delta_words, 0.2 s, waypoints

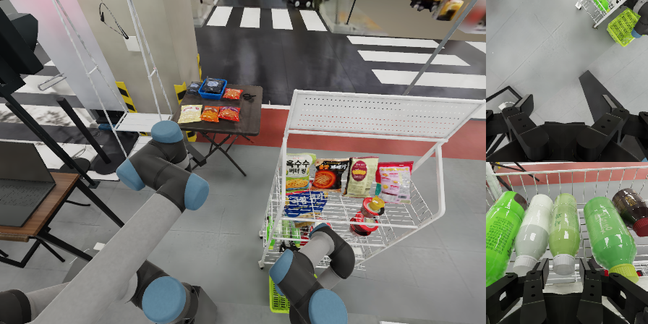R 339 1419 465, 4 56 83, 100 5 -8, 39. L -197 650 409, 0 100 0, 70 0 -72, 85. Camera 956, 2 76 65, 100 -2 0

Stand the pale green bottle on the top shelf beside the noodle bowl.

R down 4 away 1 tipaway 0 open 1 L right 0
